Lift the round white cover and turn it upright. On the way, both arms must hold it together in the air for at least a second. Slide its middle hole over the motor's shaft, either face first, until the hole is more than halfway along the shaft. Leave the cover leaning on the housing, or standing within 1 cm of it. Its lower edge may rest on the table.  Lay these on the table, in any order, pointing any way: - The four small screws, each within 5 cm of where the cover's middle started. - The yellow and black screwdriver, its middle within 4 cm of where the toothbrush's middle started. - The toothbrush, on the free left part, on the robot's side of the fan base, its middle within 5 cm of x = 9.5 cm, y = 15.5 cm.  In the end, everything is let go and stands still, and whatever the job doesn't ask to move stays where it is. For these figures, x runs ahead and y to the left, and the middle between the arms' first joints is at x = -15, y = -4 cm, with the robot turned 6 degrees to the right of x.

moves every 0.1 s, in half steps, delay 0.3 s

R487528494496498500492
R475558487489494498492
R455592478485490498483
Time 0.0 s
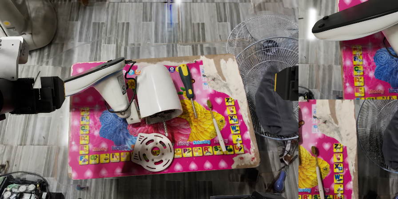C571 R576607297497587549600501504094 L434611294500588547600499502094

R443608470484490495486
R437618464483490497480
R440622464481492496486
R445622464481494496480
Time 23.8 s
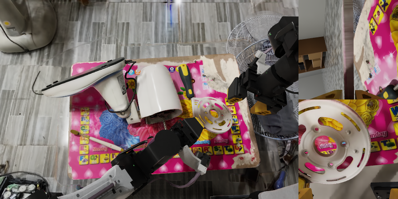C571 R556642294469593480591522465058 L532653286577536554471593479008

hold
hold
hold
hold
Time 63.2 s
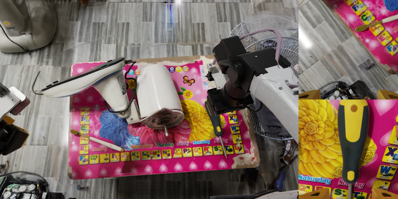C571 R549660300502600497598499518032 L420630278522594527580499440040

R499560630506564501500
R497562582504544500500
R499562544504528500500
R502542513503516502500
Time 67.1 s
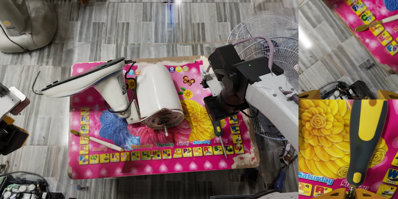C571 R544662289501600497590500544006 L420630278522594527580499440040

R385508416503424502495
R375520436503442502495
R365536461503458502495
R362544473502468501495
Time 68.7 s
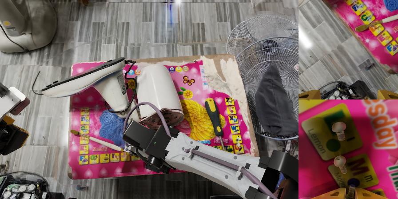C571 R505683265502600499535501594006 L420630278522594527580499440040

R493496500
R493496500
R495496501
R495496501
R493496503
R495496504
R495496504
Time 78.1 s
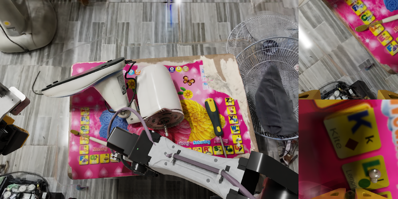C571 R496683263502600499525500597006 L420630278522594527580499440040

R497496498
R497496498
R497498498
R498498499
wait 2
R500498500502500501514
R500498500502500501511
R501498498500500500508
hold
R500496500
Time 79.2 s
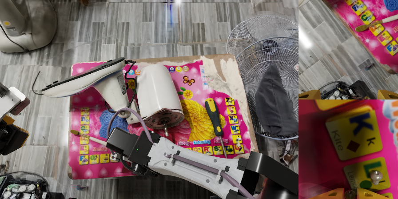C571 R496683263502600500525500597013 L420630278522594527580499440040

hold
R496470502
R493444503
R492404509502500504509
R485370517506500513509
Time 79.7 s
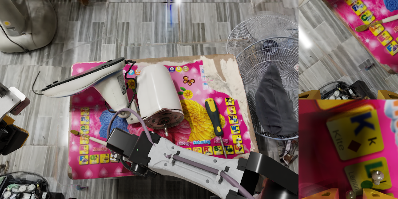C571 R496683262503600499525500597017 L420630278522594527580499440040

R498358520509500517519
R508364521509500517515
R510396518506500513513
R505424519505500510506
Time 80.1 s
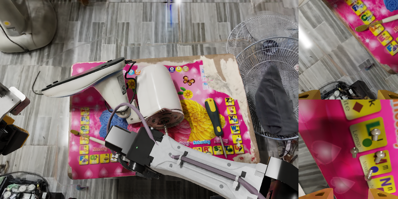C571 R500668261507600497525501597033 L420630278522594527580499440040

R497454517505498508500
R493470515505498508500
R493476515505498508500
R493476515504498509500
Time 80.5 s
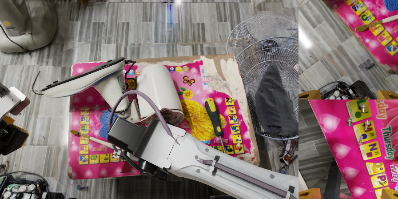C571 R502657261505600498525501597045 L420630278522594527580499440040

R493476515504498509500
R493476512504498509500
R492478509505498508500
R494486506
R498496503
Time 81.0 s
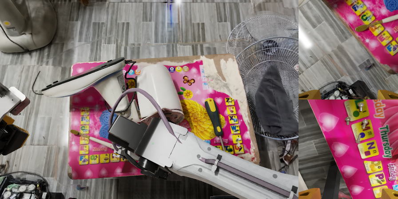C571 R502656262504600499525500597045 L420630278522594527580499440040

hold
hold
hold
hold
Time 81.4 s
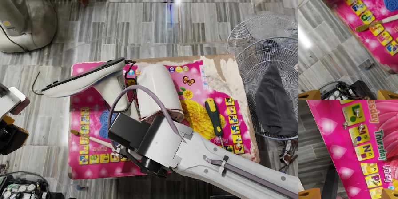C571 R501653263501600500524500597045 L420630278522594527580499440040

hold
hold
hold
hold
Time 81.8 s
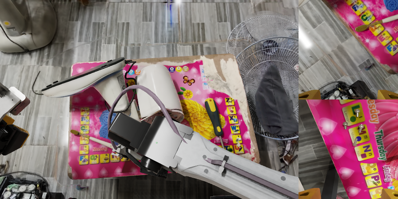C571 R501653263501600500524500597045 L420630278522594527580499440040

hold
hold
hold
hold
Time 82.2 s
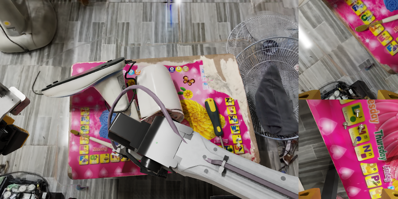C571 R501653263501600500524500597045 L420630278522594527580499440040

hold
hold
hold
hold
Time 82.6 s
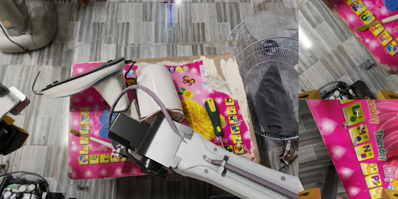C571 R501653263501600500524500597045 L420630278522594527580499440040

done
